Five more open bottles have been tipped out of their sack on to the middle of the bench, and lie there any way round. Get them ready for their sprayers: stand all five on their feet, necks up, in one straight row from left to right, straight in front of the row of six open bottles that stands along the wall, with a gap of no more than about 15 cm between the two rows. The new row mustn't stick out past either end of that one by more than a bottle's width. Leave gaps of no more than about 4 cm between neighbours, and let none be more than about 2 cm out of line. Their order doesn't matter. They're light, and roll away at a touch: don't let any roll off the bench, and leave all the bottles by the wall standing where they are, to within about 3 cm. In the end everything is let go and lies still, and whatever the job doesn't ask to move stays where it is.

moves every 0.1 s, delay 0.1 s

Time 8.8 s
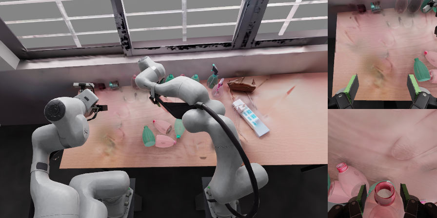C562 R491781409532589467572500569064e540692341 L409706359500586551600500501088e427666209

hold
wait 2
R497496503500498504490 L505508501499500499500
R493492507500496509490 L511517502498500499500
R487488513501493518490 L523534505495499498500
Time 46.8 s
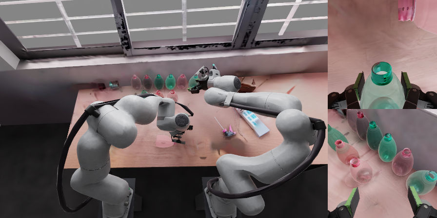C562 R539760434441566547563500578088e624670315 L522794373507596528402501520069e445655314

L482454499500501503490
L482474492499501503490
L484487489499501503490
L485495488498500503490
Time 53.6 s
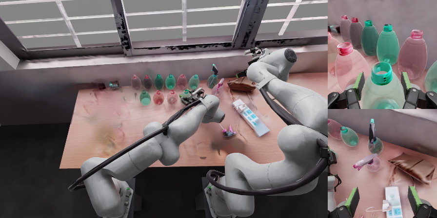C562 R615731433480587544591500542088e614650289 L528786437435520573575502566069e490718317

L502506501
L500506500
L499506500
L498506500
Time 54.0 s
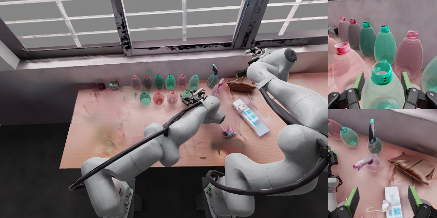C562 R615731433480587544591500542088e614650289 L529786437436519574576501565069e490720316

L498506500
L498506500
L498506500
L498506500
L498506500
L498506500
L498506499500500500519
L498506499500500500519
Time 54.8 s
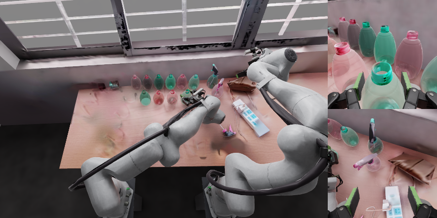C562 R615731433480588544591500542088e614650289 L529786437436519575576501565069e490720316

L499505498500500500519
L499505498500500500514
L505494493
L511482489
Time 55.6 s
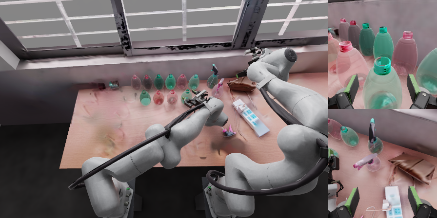C562 R615731433480588544591500542088e614650289 L534782432437518576577503563087e492716313

L493466421450505523500
L484472418445506524500
L477480417443510523500
L474485416442512523500
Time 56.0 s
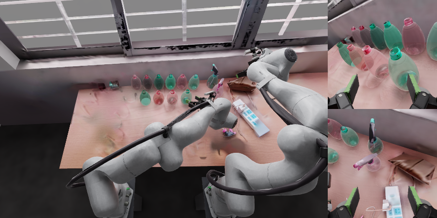C562 R615731433480588544591500542088e614650289 L537773414435532568574546549087e492698308

L472490416442516521500
L471492417442518520500
L470494418442520518500
L469495419442522516500
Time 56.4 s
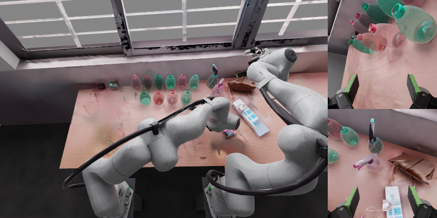C562 R615731433480588544591500542088e614650289 L531772393433550555562578504087e486681305

L469496420442524514500
L469497421443526512500
L469499424444528509500
L469501426444530507500
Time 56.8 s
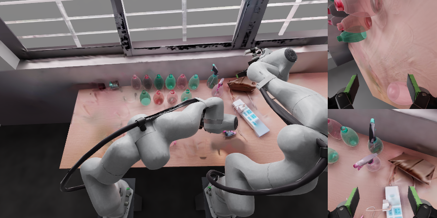C562 R615731433480588544591500542088e614650289 L524774374433564537542574448087e478670304

L470506429444532504500
L470509432445533501500
L472512440450531499500
L473513448455529497500
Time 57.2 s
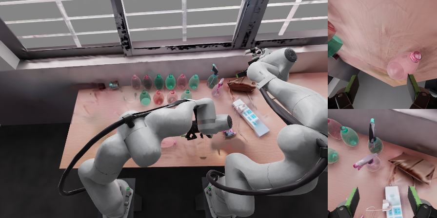C562 R615731433480588544591500542088e614650289 L516778358435574517515535408087e470663305

L476516458467522496500
L478518464478515496500
L483515471487510497500
L486511475492507497500
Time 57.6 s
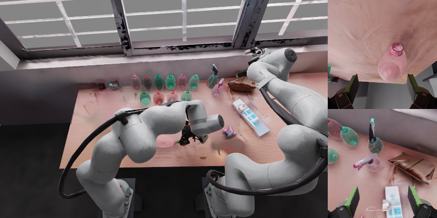C562 R615731433480588544591500542088e614650289 L509786351437577506497505400087e466661307

L492502479494505497500
L495496483495504498500
L497492485496504498500
L498491486496503498500
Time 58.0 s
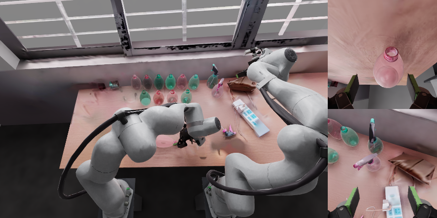C562 R615731433480588544591500542088e614650289 L507790349437578505495502400087e466661307

L498491486496503498500
L498491486496503498500
L498491486496503498500
L498491486496503498500
L498491487497503498500
L497492490498502498500
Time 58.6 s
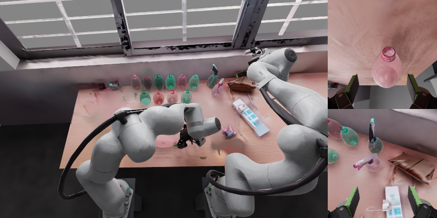C562 R615731433480588544591500542088e614650289 L507789347438578504493500400087e465661307

L497494494
L497496497
L498498498
L499499498
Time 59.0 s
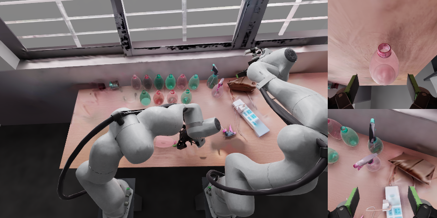C562 R615731433480588544591500542088e614650289 L506788346438579504492499400087e464659306

L500499498
L500499497
L500499498
L500499498
L500498498
L499498499
L499498499
L499498499
L500499499
L495506498
L490513498500500499500
L486522499
L484527500501499499500
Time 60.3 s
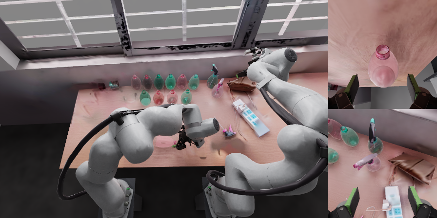C562 R615731433480588544591500542088e614650289 L505790345439579503492498400087e464659306

L484529502
L485530505
L488529506503500501500
L490528507503500501500
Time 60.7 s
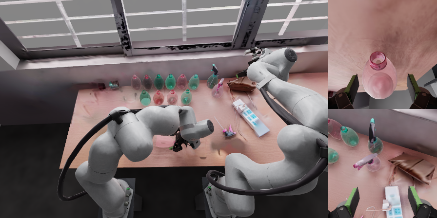C562 R615731433480588544591500542088e614650289 L500797344441581501493496400087e463659308

L492523508504501502500
L494519509504501502500
L496515509505501502500
L498512510505501502500
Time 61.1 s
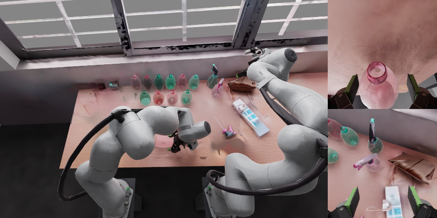C562 R615731433480588544591500542088e614650289 L498802344441581500493495400087e464661309

L498511510505501502500
L497510509504501502500
L497510509504501502460
L497511509504501502460
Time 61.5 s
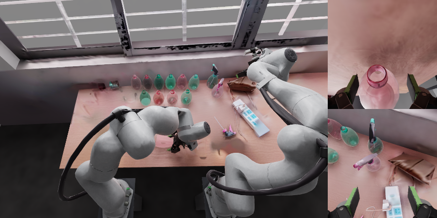C562 R615731433480588544591500542088e614650289 L498803344441581500493495400087e464661310

L498510509504501501460
L498510509504501501460
L498511509504501501460
L497511509504501501460
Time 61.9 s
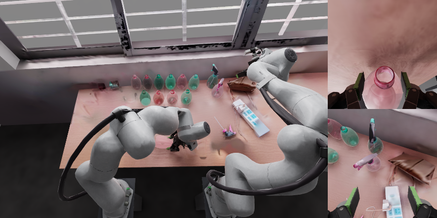C562 R615731433480588544591500542088e614650289 L498803344441581500493495400068e464661310

L498501511504501501460
L500491512504501501490
L499472517504501502490
L499454521504501502490
L499440523503501502490
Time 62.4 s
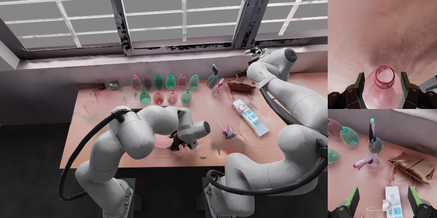C562 R615731433480588544591500542088e614650289 L498801345441581501493496400068e463660309

L499433522502501502490
L500444516
L501457510
L501476505
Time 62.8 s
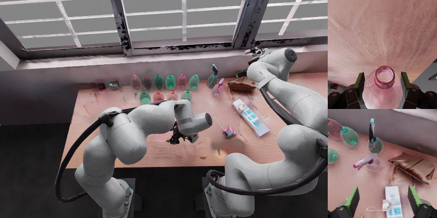C562 R615731433480588544591500542088e614650289 L497784351441581504492499400068e457654304

L502490502
L502497500
hold
hold
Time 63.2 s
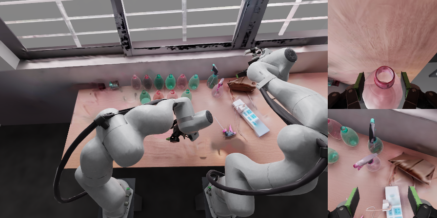C562 R615731433480588544591500542088e614650289 L497780352441581505492500400068e456652302

hold
hold
L503500501
L504500502
L504502503
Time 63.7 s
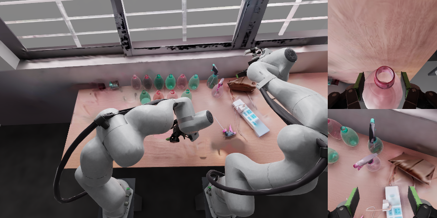C562 R615731433480588544591500542088e614650289 L497779352440580504492499400068e456652302

L503502502
L503502502
L502502502
L502502502
L496497510
L489492518500500499490
L476485533500500493490
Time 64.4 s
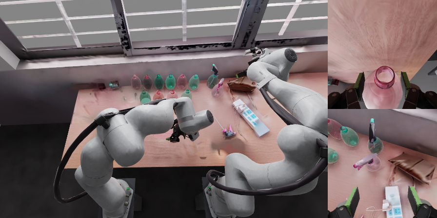C562 R615731433480588544591500542088e614650289 L497779352440580503492499400068e455652302

L465478546500500488490
L453474559500500480490
L443472562499500474490
L437474561500500470490
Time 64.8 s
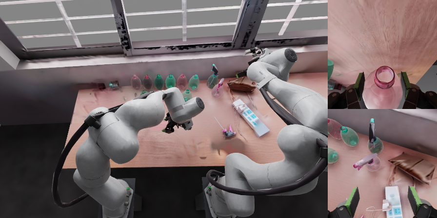C562 R615731433480588544591500542088e614650289 L489774367450586500492496400068e448649302

L437477558500500468490
L441483553501500467490
L446488551501501467490
L451493549501501467490
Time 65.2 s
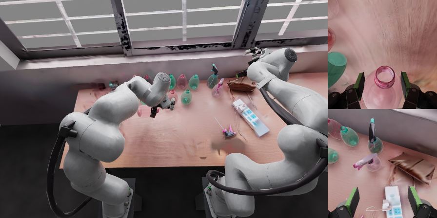C562 R615731433480588544591500542088e614650289 L471768388482598495492493401068e435644299

L454497549501500467490
L455500550500500466490
L457502554500500465490
L459509556499500464490
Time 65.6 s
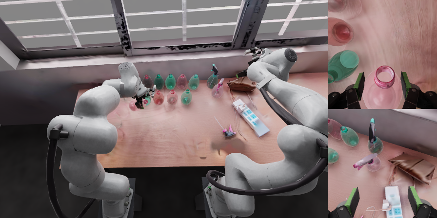C562 R615731433480588544591500542088e614650289 L457765401521598492489495401068e427645302

L461514556497500463490
L464520554497501462490
L466525553496501462490
L472529547497501465490
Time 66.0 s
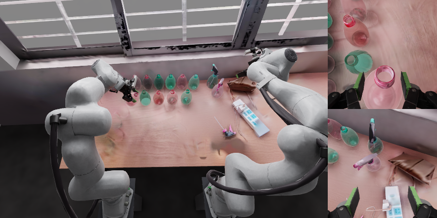C562 R615731433480588544591500542088e614650289 L445767414558581489487496401068e418654317

L477532541497500468490
L486534533498500474490
L491533526498500479490
L497532520498500487490
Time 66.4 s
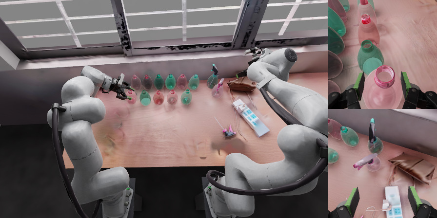C562 R615731433480588544591500542088e614650289 L438775424581557487486497401068e405671333

L499530515498500493490
L500524510
L500519506
L499513504
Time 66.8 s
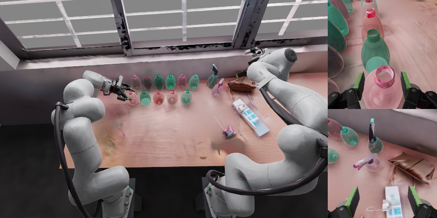C562 R615731433480588544591500542088e614650289 L438783427586550486485498401067e401682339

L498510502
L498508502
L498508501
L498508501
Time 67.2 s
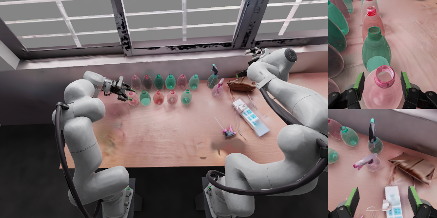C562 R615731433480588544591500542088e614650289 L439785428586550486485498401067e401683340

L498508501
L498508501
L498508500
L498508500
L498507500
L498506501
L498505501
L498505500
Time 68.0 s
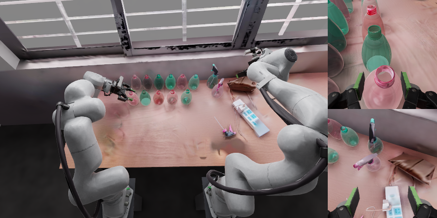C562 R615731433480588544591500542088e614650289 L439785428586549486485498401067e400684340

L499504500
L499504500
L499503500
L499503500
L499503500
L499503500
L499503500
L499503500
L499503499
L499502499
L499502499
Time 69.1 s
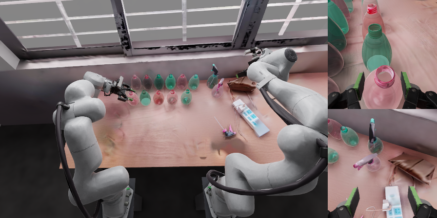C562 R615731433480588544591500542088e614650289 L438786428586549486485497401067e400684340

L499502499
L499502499
L499502499
L499502499
L499502499
L499502499
L499502499
L499502499
L498501499500501501520
L498501500500501501520
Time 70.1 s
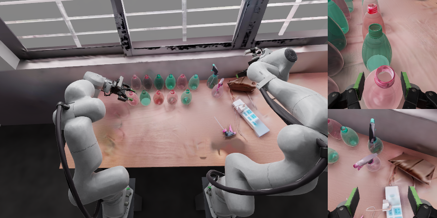C562 R615731433480588544591500542088e614650289 L438786428586549486486497401067e400684340

L498501500500501501520
L498500500500501501515
L494492500
L491484500
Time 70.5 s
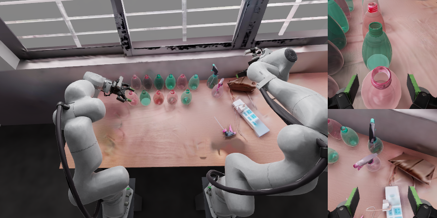C562 R615731433480588544591500542088e614650289 L438787429586549486486497401087e400685340

L481468501
L472454501
L466445500
L463442499
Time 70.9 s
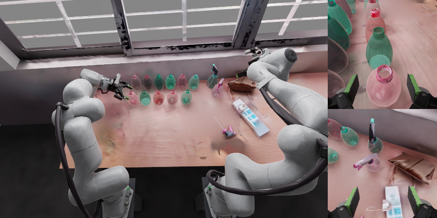C562 R615731433480588544591500542088e614650289 L433779430586549486486497401087e399684340

L469451497
L476462497
L487478496
L494489495
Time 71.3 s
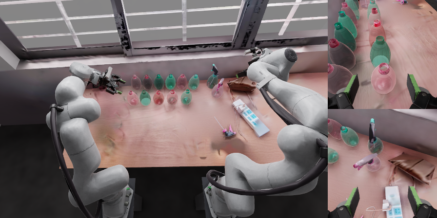C562 R615731433480588544591500542088e614650289 L424766432586549487486497401087e396681337

L498495495
L499496494
L499496495
L499496495
L499496495
L499496495
L499496495
